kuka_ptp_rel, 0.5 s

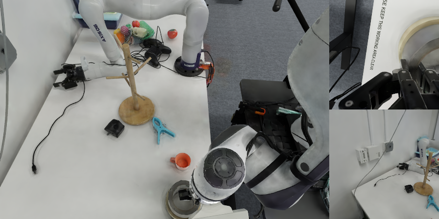R joints 33 25 -3 -139 -13 160 120, 406 233 68, 0 -11 -99, 97 23 -3, 15. Camera 498 408 752, 5 -59 -80, -100 -8 0

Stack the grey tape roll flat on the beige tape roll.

PTP_REL {A1 0.11, A2 -0.05, A3 -0.03, A4 0.00, A5 -0.06, A6 -0.06, A7 0.16}
GRIP(39.6)
